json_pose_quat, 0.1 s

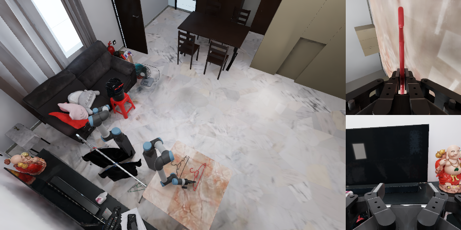R 153 -621 984, 100 -4 -6, -5 -100 -5, 72. L 103 979 783, -46 77 -44, 0 -50 -87, 7. Camera 608 923 3115, -47 -23 -85, -44 90 0
{"right": {"position": [0.153, -0.621, 0.984], "rotation": [0.003, -0.726, 0.035, -0.687], "gripper": 0.072}, "left": {"position": [0.103, 0.979, 0.783], "rotation": [0.488, -0.841, -0.120, 0.203], "gripper": 0.007}}

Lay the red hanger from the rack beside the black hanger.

{"right": {"rotation": [0.004, -0.726, 0.035, -0.687]}, "left": {"position": [0.104, 0.979, 0.779], "rotation": [0.487, -0.841, -0.120, 0.203], "gripper": 0.000}}
